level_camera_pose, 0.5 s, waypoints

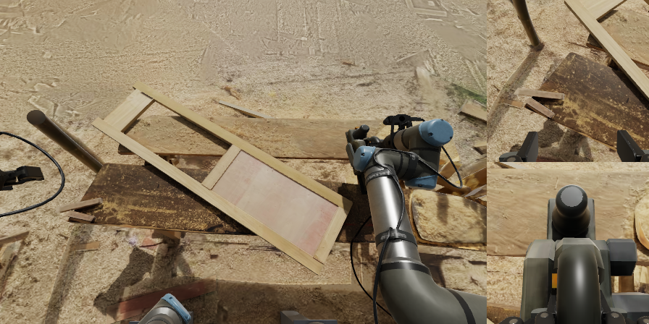R 523 862 463, -1 94 35, 100 0 1, 34. L -574 610 231, -13 93 35, 94 0 35, 74. Camera 1081, 0 90 43, 100 0 0
R631716366499594535600500501034 L356652308487593535594500535074

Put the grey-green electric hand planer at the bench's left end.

R581710360493593536598500518000 L357652308487593535594500535074
